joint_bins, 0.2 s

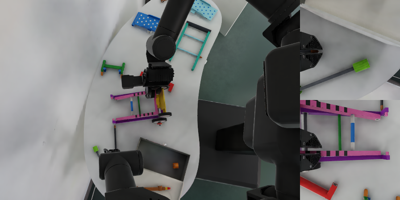R joints 85 -144 -63 -109 -147 24 -56, 391 -85 91, 15 4 -99, 31 -95 1, 12. L joints 71 160 26 -91 -95 -29 7, 468 245 20, 13 4 -99, 95 29 14, 7. Camera 329 160 963, 5 -23 -97, -98 -21 0

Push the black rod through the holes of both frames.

129 129 128 130 130 130 132 0 128 128 128 128 128 128 128 0
